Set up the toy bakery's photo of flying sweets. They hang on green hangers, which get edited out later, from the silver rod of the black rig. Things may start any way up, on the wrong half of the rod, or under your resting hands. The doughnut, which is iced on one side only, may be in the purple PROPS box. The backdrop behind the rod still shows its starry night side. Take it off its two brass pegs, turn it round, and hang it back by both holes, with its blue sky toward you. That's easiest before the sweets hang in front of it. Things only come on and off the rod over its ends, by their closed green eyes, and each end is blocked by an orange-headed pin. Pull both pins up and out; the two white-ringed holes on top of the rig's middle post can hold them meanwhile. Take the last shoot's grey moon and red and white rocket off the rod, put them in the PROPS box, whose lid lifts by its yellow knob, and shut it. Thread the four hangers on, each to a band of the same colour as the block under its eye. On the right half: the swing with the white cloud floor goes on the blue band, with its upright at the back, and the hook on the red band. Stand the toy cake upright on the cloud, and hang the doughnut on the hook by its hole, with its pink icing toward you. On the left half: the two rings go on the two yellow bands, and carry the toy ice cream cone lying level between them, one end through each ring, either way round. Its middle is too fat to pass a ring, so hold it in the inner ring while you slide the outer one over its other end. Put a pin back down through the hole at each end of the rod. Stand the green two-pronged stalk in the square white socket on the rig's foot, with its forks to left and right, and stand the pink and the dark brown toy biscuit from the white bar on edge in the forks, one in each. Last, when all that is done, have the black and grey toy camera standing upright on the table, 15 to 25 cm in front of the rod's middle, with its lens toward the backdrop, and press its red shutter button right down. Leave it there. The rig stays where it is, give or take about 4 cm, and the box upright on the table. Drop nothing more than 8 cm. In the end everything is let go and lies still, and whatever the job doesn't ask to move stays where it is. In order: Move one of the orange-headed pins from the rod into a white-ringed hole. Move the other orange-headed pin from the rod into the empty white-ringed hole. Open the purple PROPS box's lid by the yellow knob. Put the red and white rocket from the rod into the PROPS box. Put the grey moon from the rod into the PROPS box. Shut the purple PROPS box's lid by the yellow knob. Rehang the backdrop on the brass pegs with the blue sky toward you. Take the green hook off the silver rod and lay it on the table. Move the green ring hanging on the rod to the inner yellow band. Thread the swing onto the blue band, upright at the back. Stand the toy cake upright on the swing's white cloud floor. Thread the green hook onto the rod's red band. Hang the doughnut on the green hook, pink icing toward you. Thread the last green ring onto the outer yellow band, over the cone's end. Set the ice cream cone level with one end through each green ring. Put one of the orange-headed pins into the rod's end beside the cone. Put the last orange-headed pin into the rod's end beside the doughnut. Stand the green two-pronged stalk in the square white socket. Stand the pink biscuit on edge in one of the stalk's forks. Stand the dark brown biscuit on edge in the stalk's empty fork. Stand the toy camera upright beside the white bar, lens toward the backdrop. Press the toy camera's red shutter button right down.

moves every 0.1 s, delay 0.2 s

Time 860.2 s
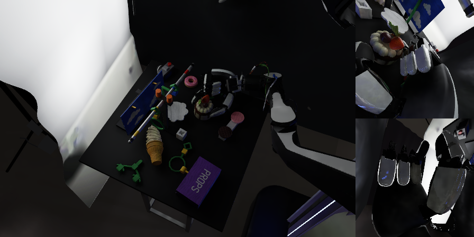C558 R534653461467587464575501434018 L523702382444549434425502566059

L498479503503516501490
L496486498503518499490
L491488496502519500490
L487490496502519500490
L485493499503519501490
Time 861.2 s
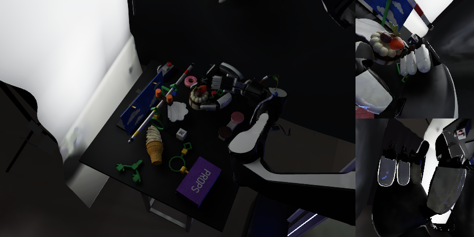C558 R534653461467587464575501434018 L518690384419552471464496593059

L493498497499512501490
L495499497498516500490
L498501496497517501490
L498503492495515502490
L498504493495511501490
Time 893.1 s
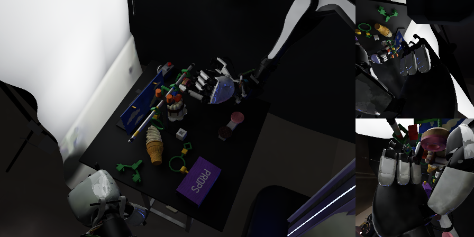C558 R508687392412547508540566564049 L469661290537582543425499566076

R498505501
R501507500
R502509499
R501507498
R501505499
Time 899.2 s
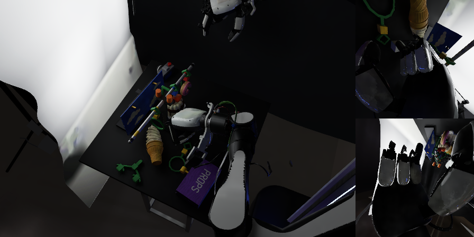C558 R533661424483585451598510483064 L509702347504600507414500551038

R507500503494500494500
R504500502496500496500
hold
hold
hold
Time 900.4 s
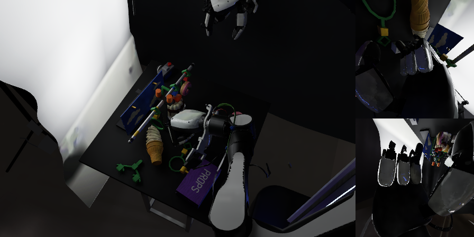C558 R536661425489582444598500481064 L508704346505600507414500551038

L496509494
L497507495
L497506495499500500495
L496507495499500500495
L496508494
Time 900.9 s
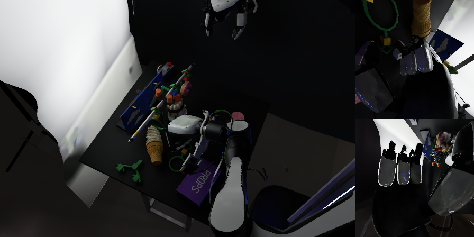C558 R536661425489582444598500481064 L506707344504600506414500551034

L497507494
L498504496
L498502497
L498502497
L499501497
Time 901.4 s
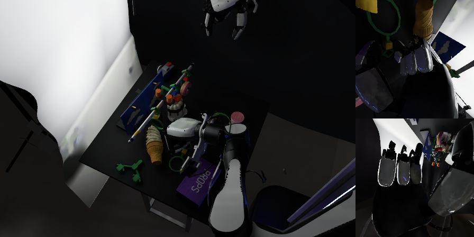C558 R536661425489582444598500481064 L505709343504600506414501551031

L499501497
L499501498
L499501498
L499500498
hold
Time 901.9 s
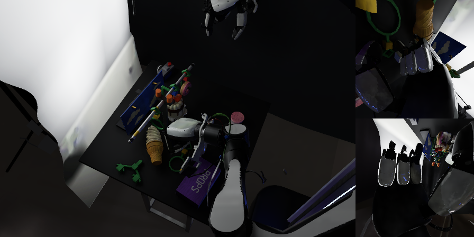C558 R536661425489582444598500481064 L505709343505600506414501551031

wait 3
L501502501
L503503502
L503503502500501500471
L503502502500501499471
L502501502501501499484
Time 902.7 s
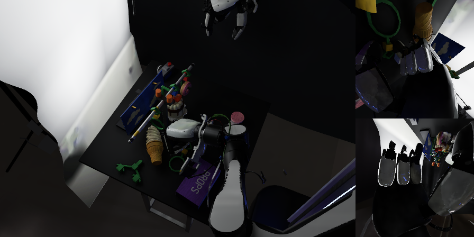C558 R536661425489582444598500481064 L505710343504600506414500551024

L502500503501501499490
L502501503501501500490
L502501503501501500490
L502501502
L502500502
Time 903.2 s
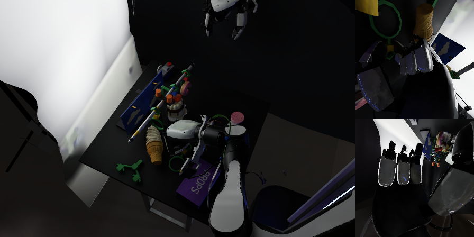C558 R536661425489582444598500481064 L505710342503600506414500551013

L502500502
L502500502
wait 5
L499487500
L499475499500499500490
L498472499507498501490
L495476499513498502490
L495481495515499500490
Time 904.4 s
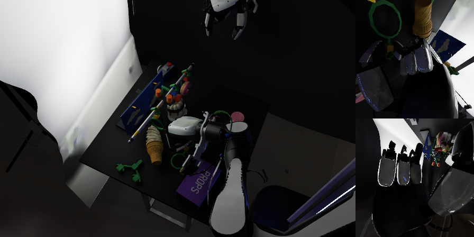C558 R536661425489582444598500481064 L507706344505600508414501552013

L496482494516499499490
R487495493502498499500 L494482492514499498490
R475490487503495497500 L491482491511498497490
R466485481504492496500 L489482492510498496490
R475489485502494498500 L490487493506498498490
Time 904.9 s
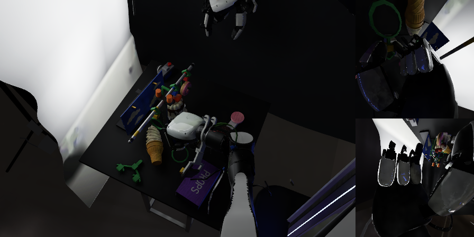C558 R536661425490582444598499481064 L507698346509594533413491549013

R476493483503495498500 L488487491505497497490
R475497480505495496500 L487485491507496494490
R470496475506493496500 L484483489508495493490
R468497471505493497500 L482484485507494493490
R467499471505495497500 L482486483506494492490
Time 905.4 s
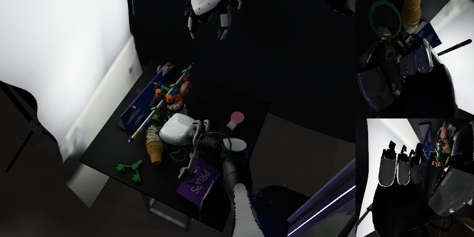C558 R522656417499586449599494489064 L505691344519586547411494545013

R467501473505495498500 L481486482506494493490
R478501482504496499500 L484489486504495496490
R479500481503497499500 L484491483504495496490
R475499480503499498500 L483491480506495493490
R470499475504498498500 L480491475505494491490
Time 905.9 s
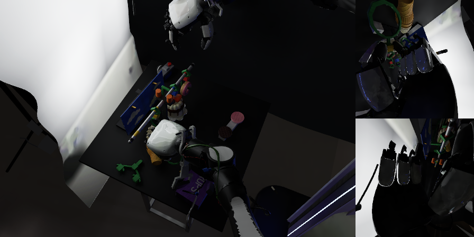C558 R509655405505589454600492496064 L500686339527577558408502539013

R479499480503498499500 L482494479502495496490
R481498478503498499500 L479493480504496496490
R479497477505500499500 L479493479505497493490
R474497472506500498500 L476494473505498491490
R482498477504498499500 L478495477503496495490
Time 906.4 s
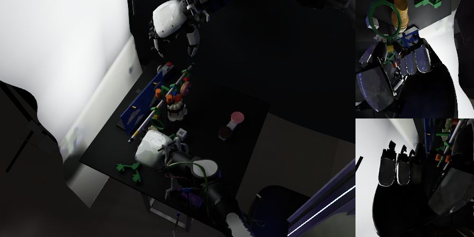C558 R499655397507590458599490496064 L496683333533568565407511535013

R485497473504498499500 L477495480503498495490
R484498471506500499500 L477493483506500493490
R481497466508500498500 L472492482507500492490
R487498473505498499500 L478496484503499496490
R488499471506498499500 L487499491
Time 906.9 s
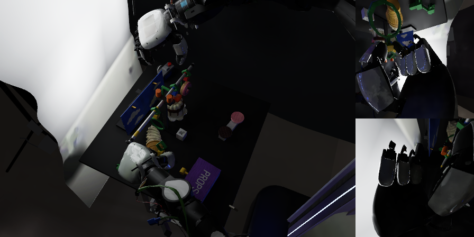C558 R490653386509594467599488492064 L487680325543554572410522537013

R486501470507500499500 L497500497
R484502465509500499500
R489501471506498499500 L499500498
R488501471505498499500 L489499495502501497490
R484502470506500499500 L480497491505502494490
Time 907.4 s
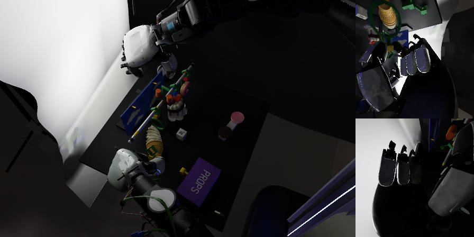C558 R484652374509597476599488490064 L483679323544552574410524537013

R480502467508501500500 L472497488506501493490
R487502472505499500500 L480498491504500496490
R488501470504499500500 L482500494504501496490
R485501470505501500500 L483501495507502494490
R481501466506501500500 L478502494507502494490
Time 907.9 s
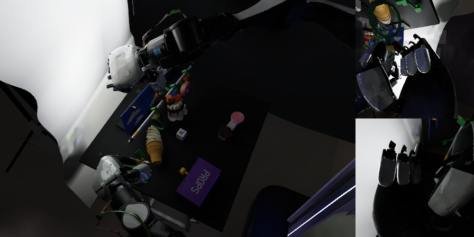C558 R476652360509598485599489491064 L475677319550541576413529541013

R488501472504500500500 L483503494504501496490
R493502469505499500500 L484502496505501497490
R494503467507500501500 L484501497508501497490
R494505460508501501500 L481502495509500496490
R498504469505499500500 L487503496505500498490
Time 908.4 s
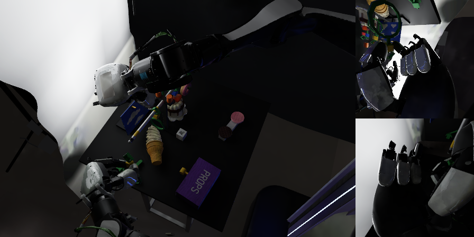C558 R470652348508599494599491487064 L468677317555527579417531547013

R505508468505498501500 L489504496505500499490
R509512470507498502500 L488501497508500498490
R512517466510497502500 L485502495509500498490
R510514471506496501500 L489503496506499499490
R513517473506495502500 L493505496506499499490
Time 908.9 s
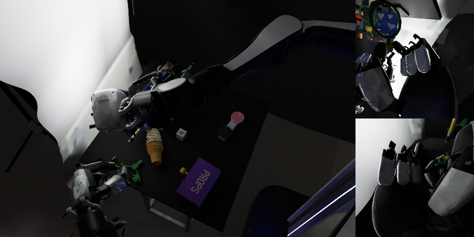C558 R470654337505600504599496486064 L462677316556515582418528550013

R516521477506495504500 L494505495509500499490
R518524477508495505500 L493507493509500499490
R514520483505496502500 L496507495505500500490
R515523489504495503500 L499507499
R516528492503494507500 L500503501
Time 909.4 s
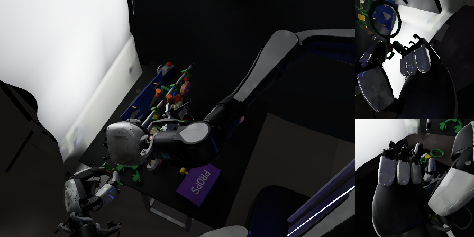C558 R477664323498599515600503492065 L457677312554500584418522552013

R518531495504493508500
R518539503503493505500
R514539511501493505500
R510536518501494506500
R505532526502496504500
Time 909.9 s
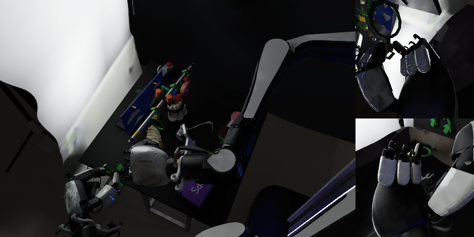C558 R484677319484597517599515503065 L457678312554500584418522553013

R501530531503497502500
R498526531503498502500
R498517523503499502500
R499514520
R498512517502499500500
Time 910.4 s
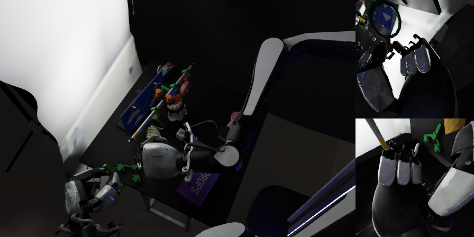C558 R485690330477595519597522508065 L457678312554500584418522553013

R498511517
R498510516502500500500
R500509514
R500507511502500500500
R499506510
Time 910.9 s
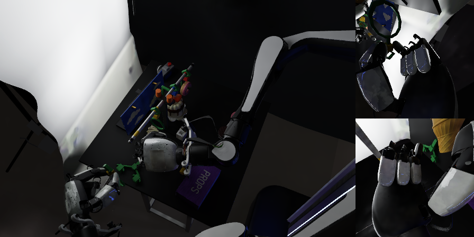C558 R484695337476595521597522510065 L457678312554500584418522553013

R499506509
R499506509
R500506510501500500500
R500505508
R501504505
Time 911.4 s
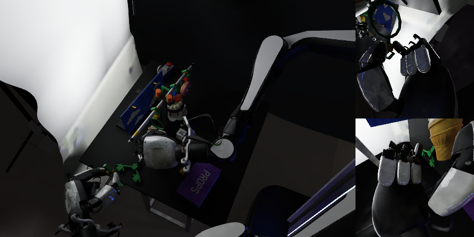C558 R483697340475594522597523511065 L457678312554500584418522553013

R500502502
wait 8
R499506504502500500500
R498512508503500500500
R498513507
R499510505
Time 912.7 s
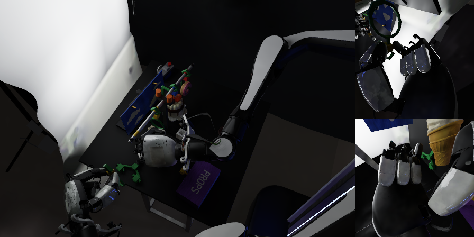C558 R483698342475594524597523512065 L457678312554500584418522553013

R498506504
R498504504
R498504506
R498505507
R498505507501501500500
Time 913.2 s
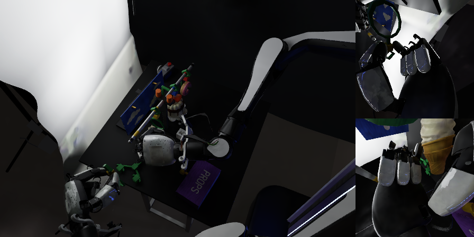C558 R482703345475594525597522512065 L457678312554500584418522553013

R498504506
R499502503500500500460
R500501500500500500460
R500500499500500500460
R500499499500500500460
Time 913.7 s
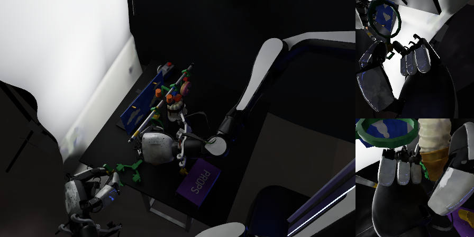C558 R481705348476593526597522511052 L457678312554500584418522553013

R500499499500499500460
R500499498500499500460
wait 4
R503494487
R507488474
R507485462493501502490
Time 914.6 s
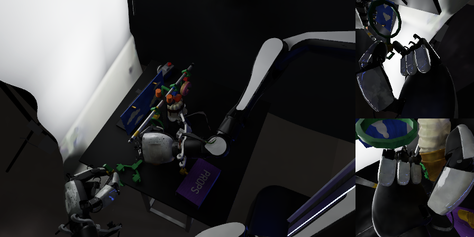C558 R481705348476593526597522511047 L457678312554500584418522553013

R502481456488501504490
R500482463489501503490
R500482467489503503490
R501481466487505503490
R501483469488504503490
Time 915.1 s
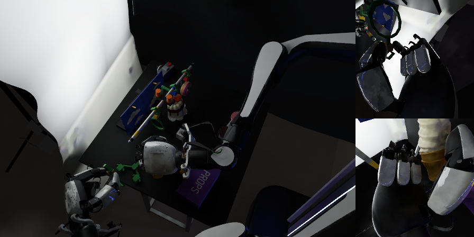C558 R483699334474595515597525505047 L457678312554500584418522553013

R502481468487505502490
R504480469484507501490
R504480474483510500490
R504482480485511500490
R504488492486513498490
